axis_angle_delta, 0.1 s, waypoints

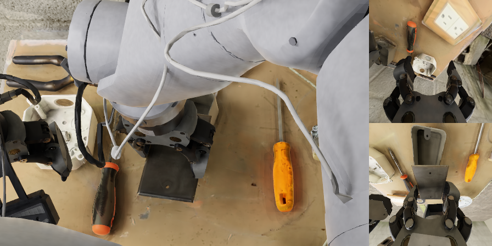R 375 5 74, 1 0 -100, -10 -100 0, 63. L 342 175 78, 4 -13 -99, -39 91 -13, 82. Camera -4 -180 979, 41 18 -89, 11 -98 -14

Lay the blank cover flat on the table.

right position: -4.4 -0.3 -0.2; rotation: -0.02 0.27 0.96 1.7; gripper: 2.2
left position: -1.3 0.0 0.0; rotation: -0.22 0.12 0.97 6.8; gripper: 8.3
